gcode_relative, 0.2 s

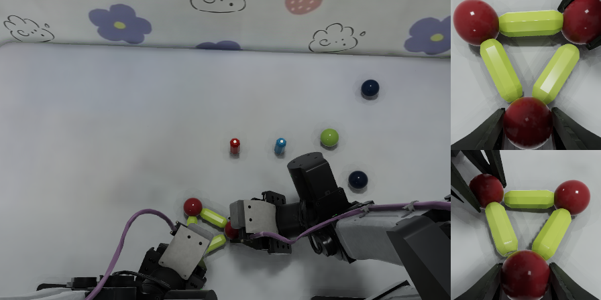R 141 -5 19, -9 83 -55, 99 11 0, 34. L 89 78 24, 49 -25 -83, -44 -90 0, 34. Camera 48 1 721, 33 3 -94, 4 -100 -2

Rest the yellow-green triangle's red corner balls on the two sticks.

T1 G91 G1 X0.0 Y-0.1 Z2.2 A0.0 B0.0 C0.0 S0.0
T2 G91 G1 X-0.6 Y1.5 Z1.0 A-1.4 B-1.0 C1.3 S0.0
